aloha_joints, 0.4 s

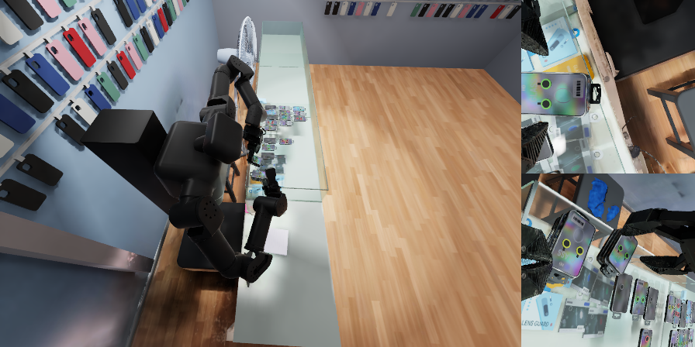R joints -34 -28 67 -123 -11 46 45, 229 148 225, -22 73 -64, 96 29 0, 0. L joints -17 100 -49 -143 -60 -47 -46, 152 314 206, -1 0 -100, 35 94 0, 76. Camera 224 -425 1208, -2 53 -85, 100 5 0
[-0.304, 1.741, -0.855, -2.501, -1.040, -0.823, -0.810, 0.80, -0.593, -0.494, 1.176, -2.139, -0.188, 0.796, 0.788, 0.00]

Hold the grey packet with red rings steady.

[-0.312, 1.532, -0.791, -2.490, -0.811, -0.808, -1.149, 0.80, -0.593, -0.493, 1.176, -2.139, -0.188, 0.796, 0.788, 0.00]
